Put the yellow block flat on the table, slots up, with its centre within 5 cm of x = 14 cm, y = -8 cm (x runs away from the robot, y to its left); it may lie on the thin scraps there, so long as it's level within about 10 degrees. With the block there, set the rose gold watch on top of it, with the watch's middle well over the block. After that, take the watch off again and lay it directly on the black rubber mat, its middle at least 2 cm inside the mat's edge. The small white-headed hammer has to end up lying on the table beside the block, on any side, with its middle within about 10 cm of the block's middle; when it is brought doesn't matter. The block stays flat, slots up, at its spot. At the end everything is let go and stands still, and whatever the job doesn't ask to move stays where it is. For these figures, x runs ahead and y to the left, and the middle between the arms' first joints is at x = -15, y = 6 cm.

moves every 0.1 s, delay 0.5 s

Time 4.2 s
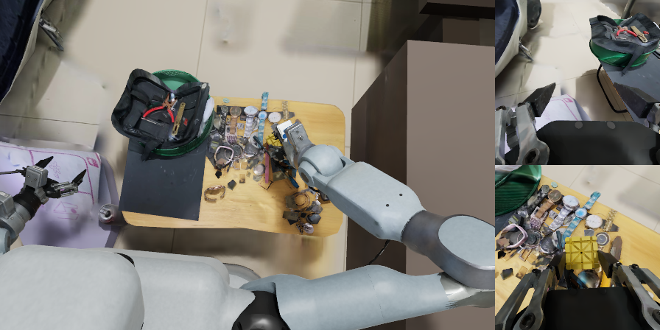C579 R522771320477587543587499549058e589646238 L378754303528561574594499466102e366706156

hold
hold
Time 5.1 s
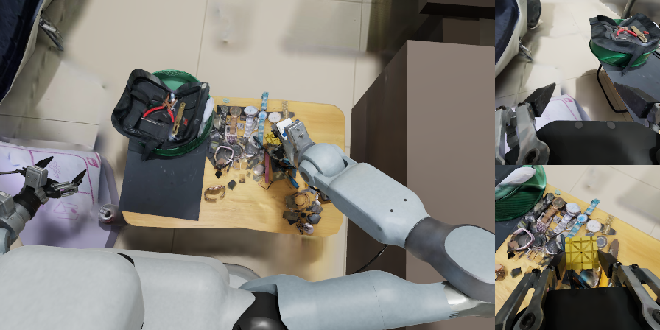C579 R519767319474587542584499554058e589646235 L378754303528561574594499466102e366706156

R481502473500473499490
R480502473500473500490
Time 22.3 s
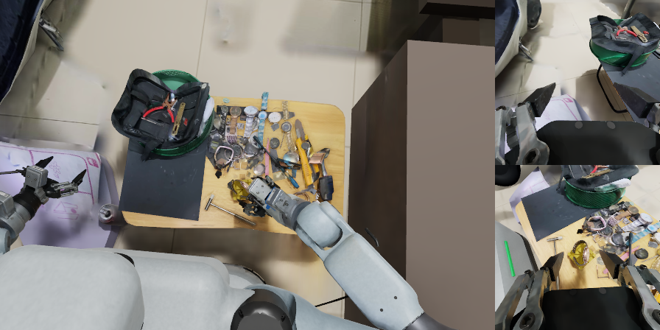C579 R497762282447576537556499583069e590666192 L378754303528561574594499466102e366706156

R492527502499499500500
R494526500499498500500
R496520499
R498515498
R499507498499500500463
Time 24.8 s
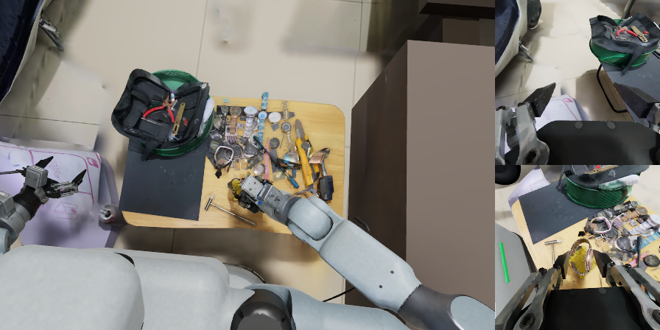C579 R492766285446576536555500583046e593663207 L378754303528561574594499466102e366706156

R442506494
R436506492
R436506492
R442511494
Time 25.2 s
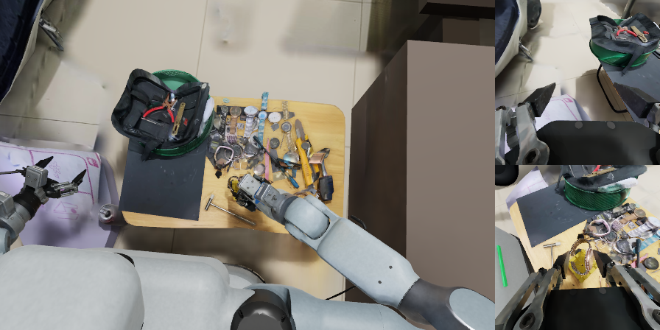C579 R487766286446576537556499583046e593662217 L378754303528561574594499466102e366706156

R447517495e451527572
R468522497e459517552
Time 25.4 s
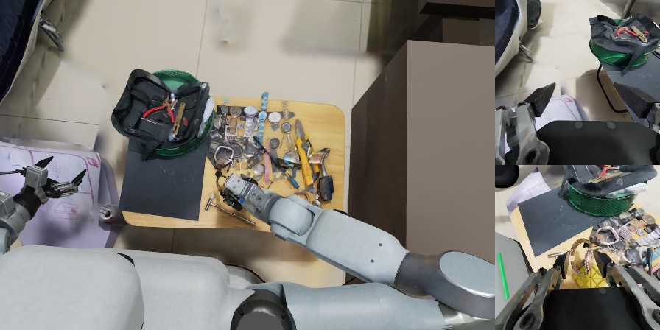C579 R476767286447576538557499582046e590661236 L378754303528561574594499466102e366706156

R485524498
R499521499
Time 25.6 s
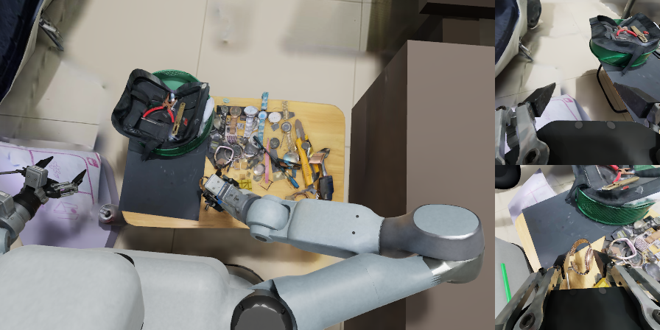C579 R464768285447576537556499583046e584664254 L378754303528561574594499466102e366706156

R500514499e484497517
R501507500500501500525e486492515
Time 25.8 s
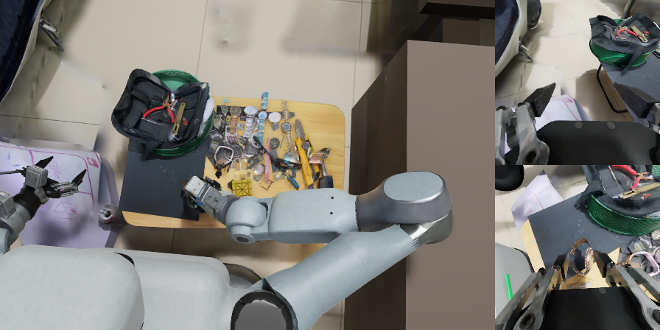C579 R452771285446576537556500583046e575669268 L378754303528561574594499466102e366706156

R502504500501500499525
R502503500500500499520
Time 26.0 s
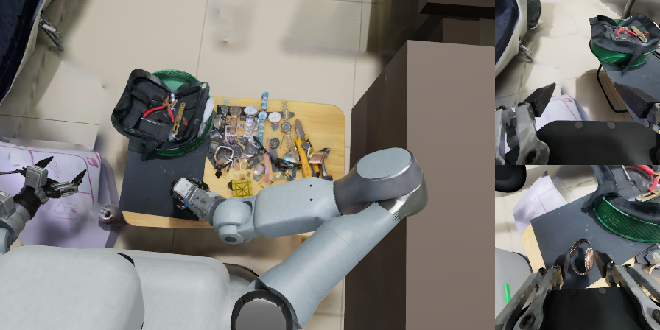C579 R448775284445576536555500584046e569672275 L378754303528561574594499466102e366706156

R501502500500500499506
hold
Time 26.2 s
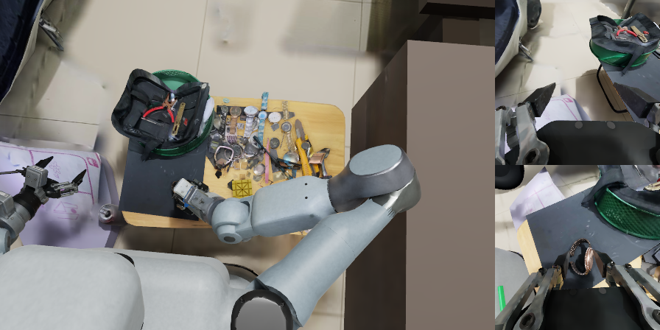C579 R448777284445576536555500583046e567673277 L378754303528561574594499466102e366706156

hold
hold
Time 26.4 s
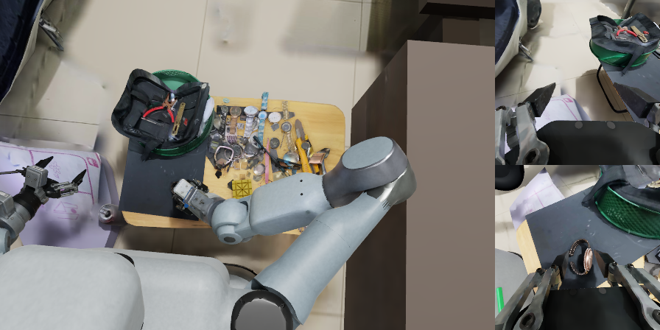C579 R448778284445575536555500583057e565671279 L378754303528561574594499466102e366706156

hold
hold
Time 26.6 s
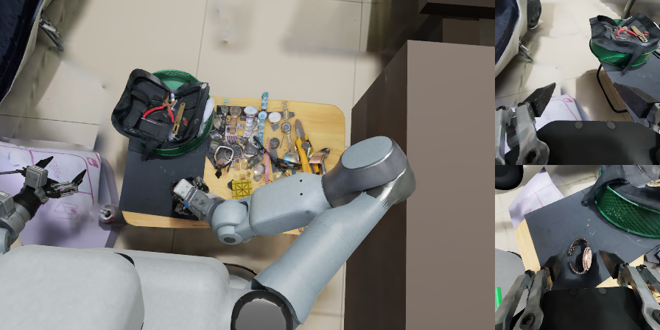C579 R448778284446575537555500583069e565671280 L378754303528561574594499466102e366706156

hold
hold
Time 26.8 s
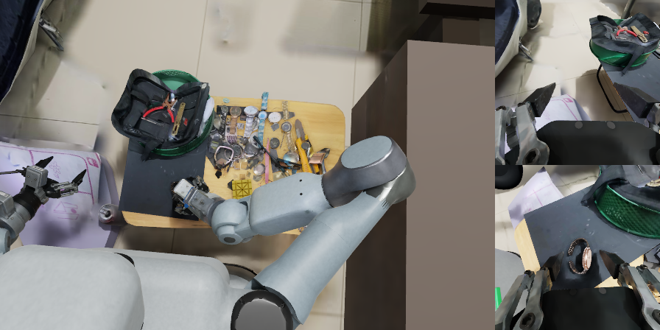C579 R448778284446576537555499583070e565671280 L378754303528561574594499466102e366706156

R504486497
R507471495
R512453492500500501520
R517444488500499501520e530456465
R510463491501499501514e519471476
R502486497
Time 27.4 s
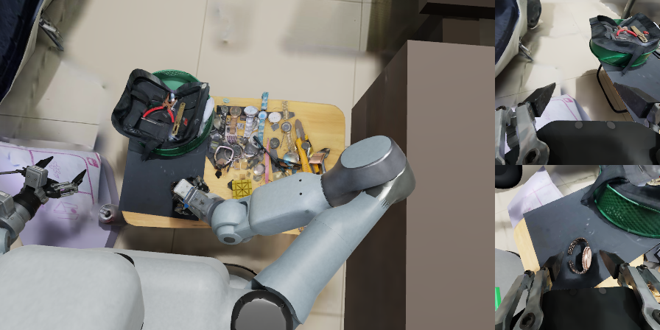C579 R449778284446576537556499583070e565670279 L378754303528561574594499466102e366706156

hold
hold
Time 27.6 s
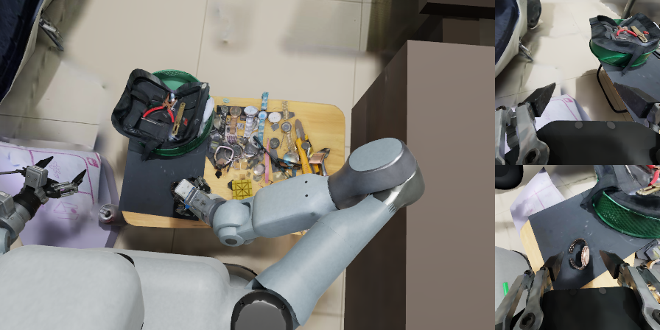C579 R451771283447576536556499583073e569665276 L378754303528561574594499466102e366706156

hold
hold
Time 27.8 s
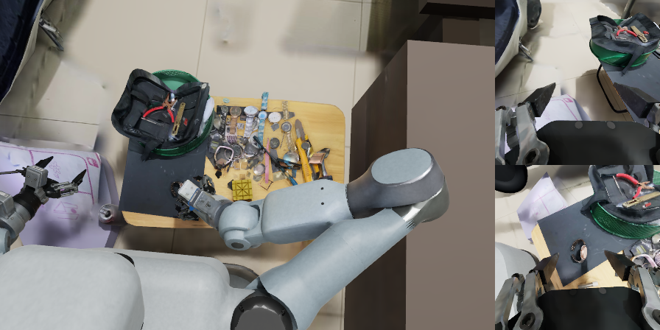C579 R455760280446576536555499583089e574658270 L378754303528561574594499466102e366706156

hold
hold
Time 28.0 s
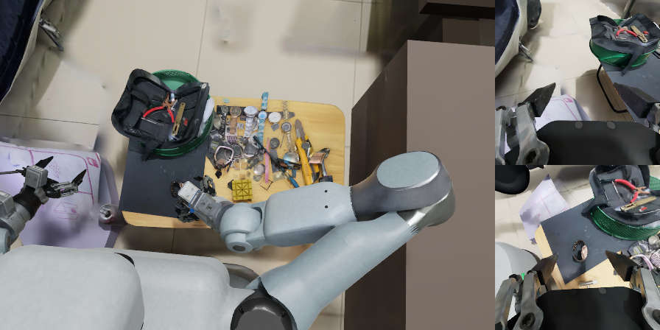C579 R455760280446576536555499584089e575656269 L378754303528561574594499466102e366706156

hold
hold
hold
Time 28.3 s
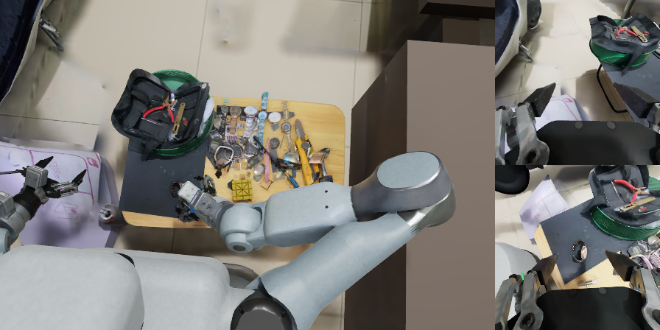C579 R455760280446576536555499583089e575656269 L378754303528561574594499466102e366706156

hold
hold
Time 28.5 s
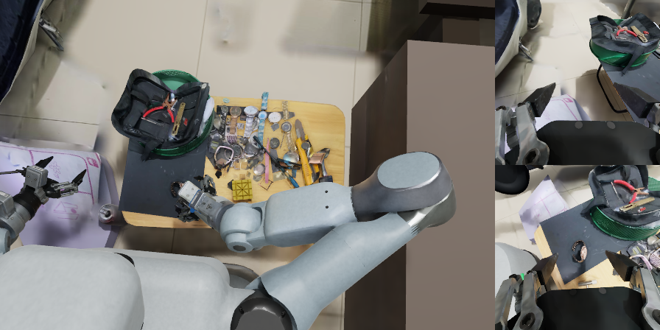C579 R455760280446576536555499584089e575656269 L378754303528561574594499466102e366706156

hold
hold
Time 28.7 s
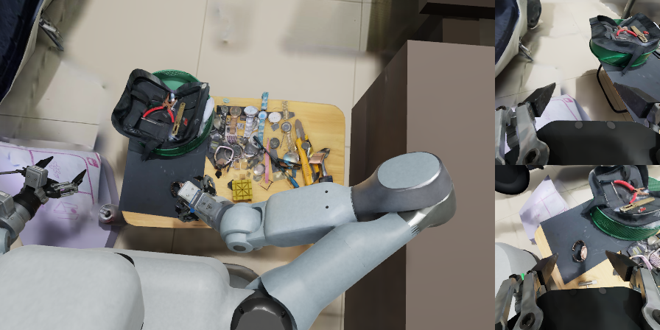C579 R455760280446576536555499584089e575656269 L378754303528561574594499466102e366706156

hold
hold
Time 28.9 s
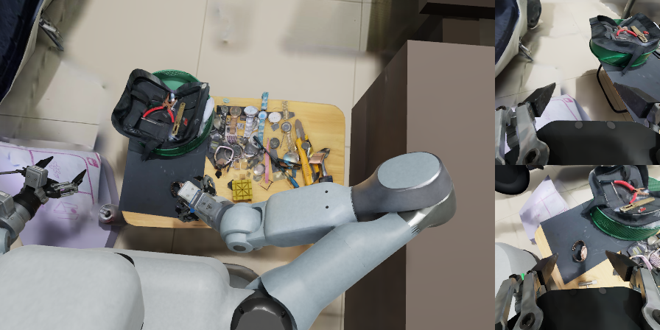C579 R455760280446576536555499584089e575656269 L378754303528561574594499466102e366706156

hold
hold
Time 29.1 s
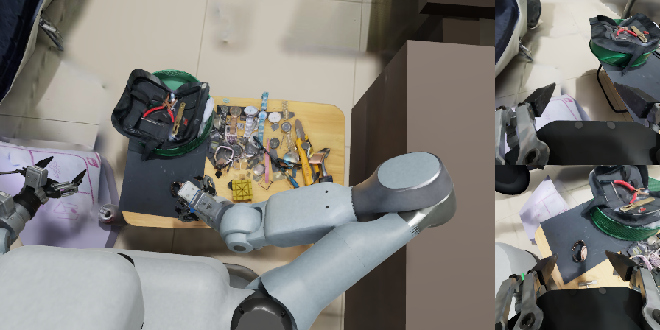C579 R455760280446576536555499584089e575656269 L378754303528561574594499466102e366706156

done
